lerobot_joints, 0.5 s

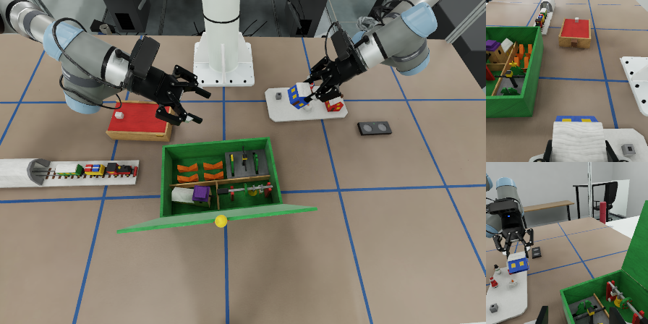R joints 37 -65 95 -11 112 23, 448 -50 263, 20 87 -45, 96 -27 -11, 73. L joints -37 -88 -110 -159 -125 1, 325 263 183, 1 -67 -75, -100 -3 1, 57. Camera 804 7 707, -41 7 -91, 6 100 5
{"right_j1.pos": 36.7, "right_j2.pos": -65.0, "right_j3.pos": 94.5, "right_j4.pos": -11.2, "right_j5.pos": 112.5, "right_j6.pos": 23.1, "right_grip.pos": 84, "left_j1.pos": -36.9, "left_j2.pos": -88.4, "left_j3.pos": -109.8, "left_j4.pos": -158.7, "left_j5.pos": -125.5, "left_j6.pos": 0.6, "left_grip.pos": 65}

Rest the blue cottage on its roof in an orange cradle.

{"right_j1.pos": 34.3, "right_j2.pos": -59.9, "right_j3.pos": 86.5, "right_j4.pos": 0.9, "right_j5.pos": 111.1, "right_j6.pos": 22.6, "right_grip.pos": 84, "left_j1.pos": -39.0, "left_j2.pos": -92.6, "left_j3.pos": -102.6, "left_j4.pos": -173.9, "left_j5.pos": -127.2, "left_j6.pos": -6.3, "left_grip.pos": 20}
